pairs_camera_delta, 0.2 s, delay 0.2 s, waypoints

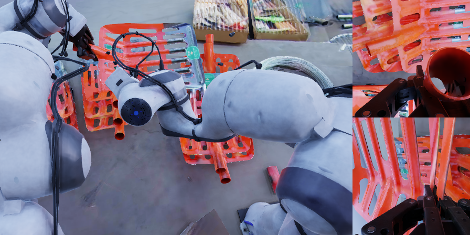R -156 -124 827, -19 -34 92, -5 94 34, 4. L -298 -232 833, 23 36 90, -13 -91 40, 30. Camera 940, 0 -42 -91

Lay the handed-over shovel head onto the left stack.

R: position x=+0 y=+3 z=+10 rotation rx=-0.5 ry=+0.1 rz=-0.1 grip=-4 | L: position x=+0 y=-2 z=+2 rotation rx=+0.5 ry=-0.4 rz=+0.0 grip=-30
